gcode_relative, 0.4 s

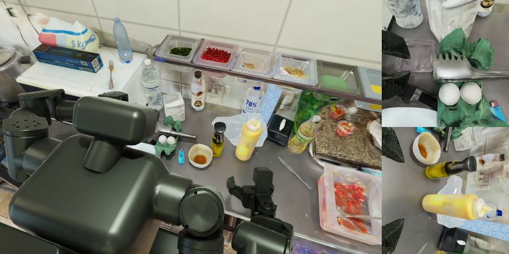R 269 -333 190, 78 23 -58, 27 -96 -1, 95. L 459 176 88, 42 -9 -90, -90 -8 -42, 24. Camera -148 -243 959, 59 19 -78, 30 -95 0

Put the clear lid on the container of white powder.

T2 G91 G1 X8.2 Y6.3 Z-25.5 A-0.2 B-0.2 C0.4 S16.2
